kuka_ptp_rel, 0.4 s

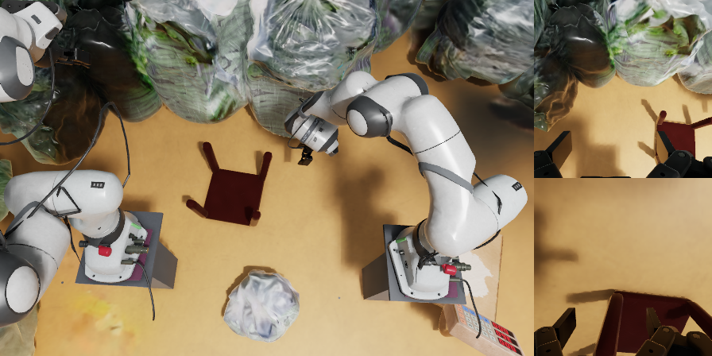R joints 36 67 5 -101 67 169 59, 440 -120 273, -4 28 -96, -100 -3 3, 76. L joints 5 -64 6 -161 1 125 8, 345 531 903, 48 -1 -88, 0 -100 1, 88. Camera -290 -3 1648, 41 1 -91, 5 -100 1

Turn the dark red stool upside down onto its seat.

R: PTP_REL {A1 2.32, A2 7.97, A3 -0.17, A4 12.15, A5 -0.96, A6 -4.34, A7 9.26}
